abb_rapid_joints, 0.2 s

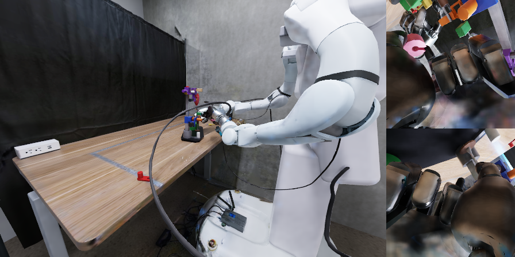R joints -58 -34 -18 -94 -11 20 23, 473 -19 101, -13 85 -52, -99 -16 -1, 29, tips -23 -142 244, -21 -180 244, -5 -143 145, 21 -137 143, 37 -147 131. L joints 80 41 32 -112 84 9 45, 372 6 130, 67 -54 -51, 54 -12 83, 29, tips -43 147 230, -43 188 229, -20 155 132, 0 156 130, 15 166 116. Camera 20 779 294, 52 -82 -26, -84 -54 0
T_ROB_R: MoveAbsJ [-58.4,-34.4,-17.8,-94.0,-10.6,20.3,23.4], vmax, fine, tool0;
T_ROB_R: g_MoveTo 28.7;
T_ROB_R: Set_thumb [-23.0,-141.6,244.1];
T_ROB_R: Set_index [-21.4,-180.3,244.2];
T_ROB_R: Set_middle [-5.1,-142.6,144.7];
T_ROB_R: Set_ring [20.6,-137.5,143.3];
T_ROB_R: Set_little [36.7,-147.4,131.1];
T_ROB_L: MoveAbsJ [80.3,41.2,32.2,-111.5,83.6,9.4,44.5], vmax, fine, tool0;
T_ROB_L: g_MoveTo 29.2;
T_ROB_L: Set_thumb [-43.0,147.1,230.4];
T_ROB_L: Set_index [-43.1,188.1,229.1];
T_ROB_L: Set_middle [-19.8,154.7,132.4];
T_ROB_L: Set_ring [0.2,155.8,130.3];
T_ROB_L: Set_little [14.7,165.9,115.8];

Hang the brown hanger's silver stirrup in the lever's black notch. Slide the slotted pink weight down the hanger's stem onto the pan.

T_ROB_R: MoveAbsJ [-58.5,-34.3,-17.3,-93.1,-7.9,20.4,24.6], vmax, fine, tool0;
T_ROB_R: g_MoveTo 30.5;
T_ROB_R: Set_thumb [-22.9,-141.9,244.0];
T_ROB_R: Set_index [-21.3,-180.0,244.1];
T_ROB_R: Set_middle [-5.0,-142.4,144.9];
T_ROB_R: Set_ring [20.5,-137.6,143.2];
T_ROB_R: Set_little [36.6,-147.5,131.0];
T_ROB_L: MoveAbsJ [80.2,40.4,32.6,-111.7,84.1,10.0,46.0], vmax, fine, tool0;
T_ROB_L: g_MoveTo 0.0;
T_ROB_L: Set_thumb [-43.0,147.1,230.5];
T_ROB_L: Set_index [-43.1,188.2,229.1];
T_ROB_L: Set_ring [0.2,155.7,130.3];
